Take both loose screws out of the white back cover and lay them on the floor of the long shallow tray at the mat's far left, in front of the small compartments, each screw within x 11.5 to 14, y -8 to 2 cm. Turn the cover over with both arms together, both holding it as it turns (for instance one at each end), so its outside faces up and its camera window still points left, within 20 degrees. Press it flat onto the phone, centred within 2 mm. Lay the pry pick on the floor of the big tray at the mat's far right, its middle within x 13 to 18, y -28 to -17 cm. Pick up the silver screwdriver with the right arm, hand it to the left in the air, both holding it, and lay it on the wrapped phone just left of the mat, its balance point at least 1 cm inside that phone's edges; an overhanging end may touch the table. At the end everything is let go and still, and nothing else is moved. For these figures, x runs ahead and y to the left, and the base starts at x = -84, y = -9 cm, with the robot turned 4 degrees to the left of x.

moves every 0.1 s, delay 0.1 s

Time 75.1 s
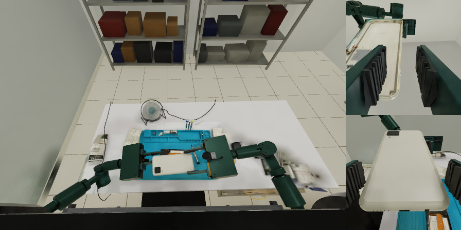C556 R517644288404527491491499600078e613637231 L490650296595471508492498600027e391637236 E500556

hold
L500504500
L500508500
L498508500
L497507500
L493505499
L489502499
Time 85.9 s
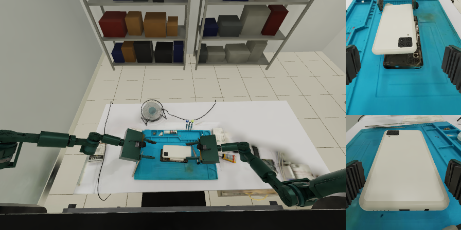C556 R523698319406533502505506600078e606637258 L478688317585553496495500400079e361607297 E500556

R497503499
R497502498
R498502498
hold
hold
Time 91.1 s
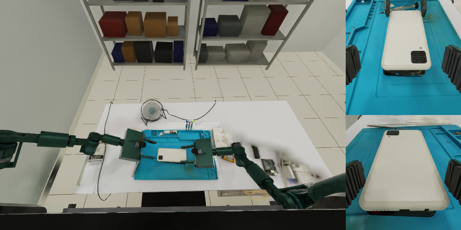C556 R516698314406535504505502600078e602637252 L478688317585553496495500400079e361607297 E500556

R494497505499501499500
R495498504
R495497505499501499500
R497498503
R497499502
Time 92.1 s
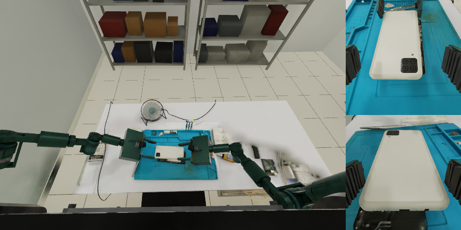C556 R512696317408538505508505600078e600637253 L478688317585553496495500400079e361607297 E500556

R498500501
R498500502499500499500
R499501501
R501502499
R502502498
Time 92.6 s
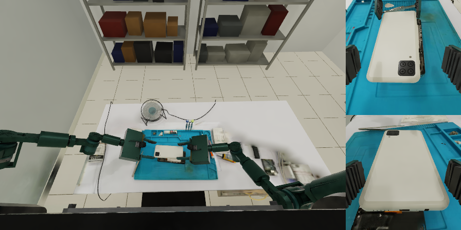C556 R511696318408539505508507599078e599637254 L478688317585553496495500400079e361607297 E500556

R502502498
R502502498
R502502499
R501502499
hold
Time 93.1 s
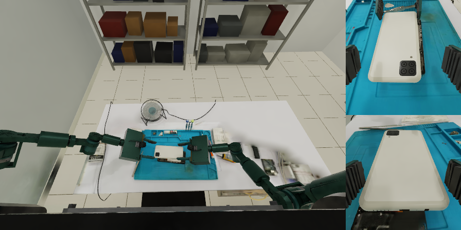C556 R511697317408538505508506600078e599637254 L478688317585553496495500400079e361607297 E500556

hold
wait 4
R502501499
R503502498500501500500
R502502498
R502502498
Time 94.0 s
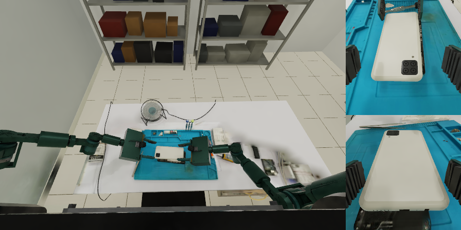C556 R512698316408539506509507599078e599637253 L478688317585553496495500400079e361607297 E500556

R503502498500501499500
R503502498
R502502498
R502502498500501500500
R502502499
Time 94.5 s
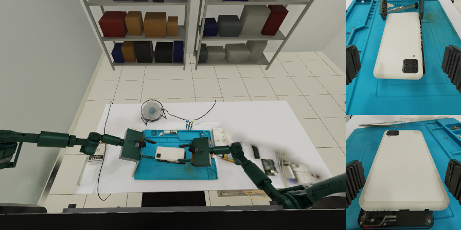C556 R513698316408539507510507599078e600637251 L478688317585553496495500400079e361607297 E500556

hold
hold
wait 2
R502501498
R503502497
R502502498
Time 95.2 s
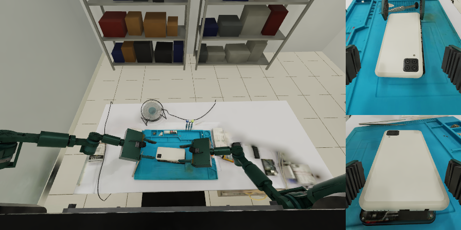C556 R513699315408539507511506599078e600637250 L478688317585553496495500400079e361607297 E500556

R502502499
R502503498
R502503498
R503502498
R503501498
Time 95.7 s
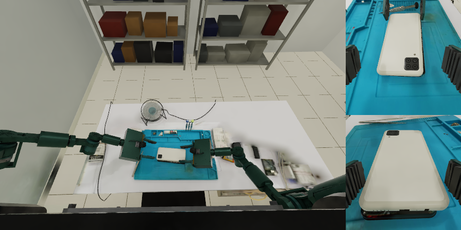C556 R515700314408539508511506599078e601637249 L478688317585553496495500400079e361607297 E500556

R503501498
R502501499
R502501498
R501500497
R501500497
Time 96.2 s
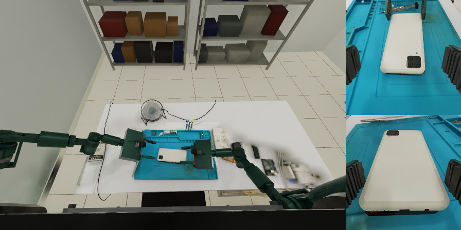C556 R516700313408539508511506599078e601638249 L478688317585553496495500400079e361607297 E500556

R501501497
R501501497
R501502497
R500502498
R501502499
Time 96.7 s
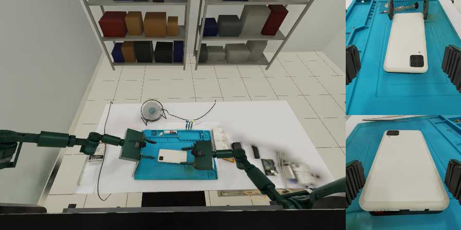C556 R516700312408539508511506599078e602638247 L478688317585553496495500400079e361607297 E500556

hold
hold
hold
hold
R500500499500500501514
hold
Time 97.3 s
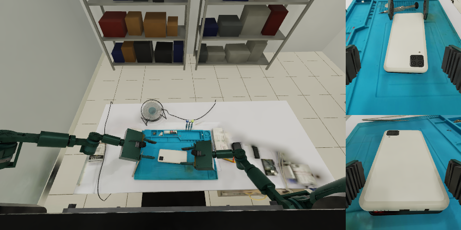C556 R516701312408539508511506599078e602638247 L478688317585553496495500400079e361607297 E500556

hold
hold
hold
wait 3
R500497500
R500493500
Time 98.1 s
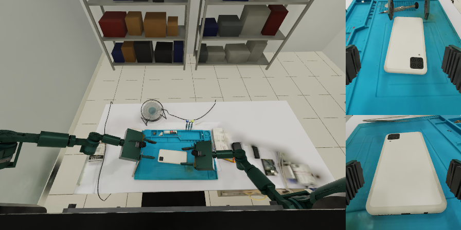C556 R516700312408538508511506599080e602638247 L478688317585553496495500400079e361607297 E500556

R500489500
R500487500
R500487500
R500487499
R500487499
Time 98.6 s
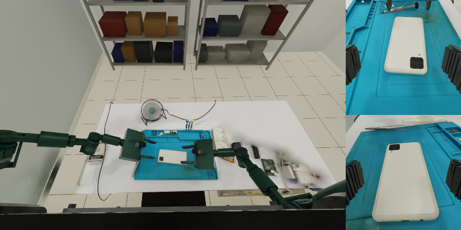C556 R516693312408538508511506599080e603638244 L478688317585553496496500400079e361607297 E500556

R500493499
hold
hold
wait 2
R500500500500500499500e500500500
R498500497500497497500e499500502
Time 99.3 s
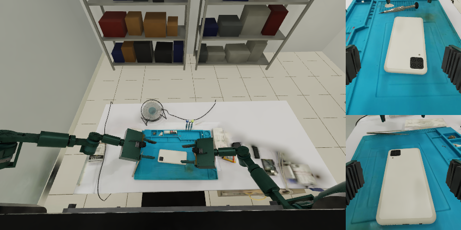C556 R516691312408539508511506599080e603638244 L478688317585553496496500400079e361607297 E500556

R495500494499494495500e497500506
R495501493499493493500e496500509
R496502493499491490500e495500510
R499504493499491487500e494499513
R504505497500492484500e494499514
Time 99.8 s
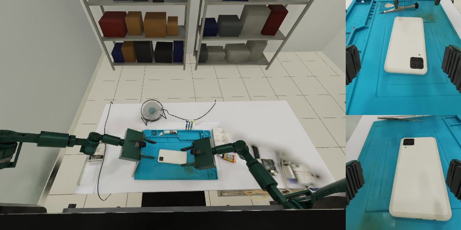C556 R516693307416553494498508600080e602638248 L478688317585553496496500400079e361607297 E500556

R511507501500493482500e493499515
R517508507500495480500e492498517
R522507513501498478500e492498517
R526504519502501478500e493497516
R529502523503504478500e493497515
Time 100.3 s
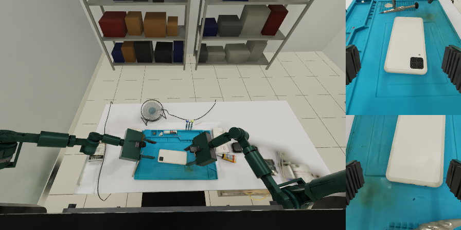C556 R524697310439578489495510599080e599637255 L478688317585553496496500400079e361607297 E500556

R531498526504506479500e493497514
R531495527505508482500e494497513
R528493525505509484500e495497511
R524492521504508487500e495497510
R518493517503506491500e496498508
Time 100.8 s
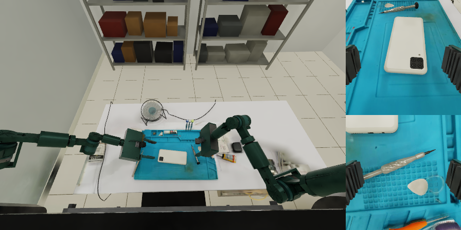C556 R539695323468595501511503599080e596635261 L478688317585553496496500400079e360607297 E500556

R510495510502504495500e498499505
R504498504e499500502
hold
hold
hold
